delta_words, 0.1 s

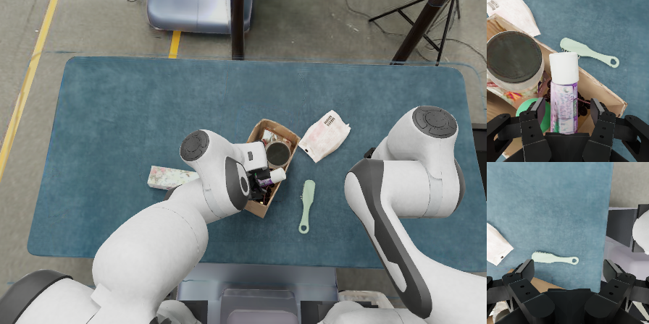R 302 857 243, -1 100 -7, -1 -7 -100, 85. L 53 974 305, 44 90 6, 15 -1 -99, 56. Camera 1139, 1 94 34, 100 -1 0

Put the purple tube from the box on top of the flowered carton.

L right 7 down 12 away 6 tipleft 1 open 1
